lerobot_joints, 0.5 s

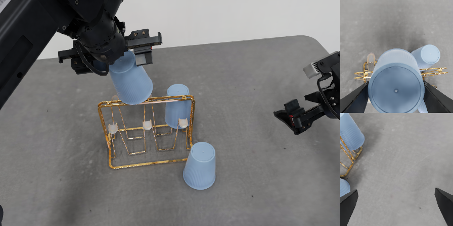R joints -9 59 56 -44 -22 -22, 298 -290 215, 66 25 -71, 35 -94 0, 90. L joints -36 110 133 -79 -11 -31, 382 58 304, 52 -17 -84, -9 -99 14, 61. Camera -42 35 623, 66 -11 -74, -16 -99 0
{"right_j1.pos": -9.4, "right_j2.pos": 58.6, "right_j3.pos": 56.4, "right_j4.pos": -44.3, "right_j5.pos": -21.6, "right_j6.pos": -21.9, "right_grip.pos": 99, "left_j1.pos": -36.1, "left_j2.pos": 110.3, "left_j3.pos": 132.7, "left_j4.pos": -78.8, "left_j5.pos": -10.6, "left_j6.pos": -30.5, "left_grip.pos": 67}

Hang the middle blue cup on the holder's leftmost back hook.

{"right_j1.pos": -9.4, "right_j2.pos": 58.6, "right_j3.pos": 56.4, "right_j4.pos": -44.3, "right_j5.pos": -21.6, "right_j6.pos": -21.9, "right_grip.pos": 100, "left_j1.pos": -29.5, "left_j2.pos": 111.9, "left_j3.pos": 134.2, "left_j4.pos": -76.5, "left_j5.pos": -8.5, "left_j6.pos": -25.2, "left_grip.pos": 50}
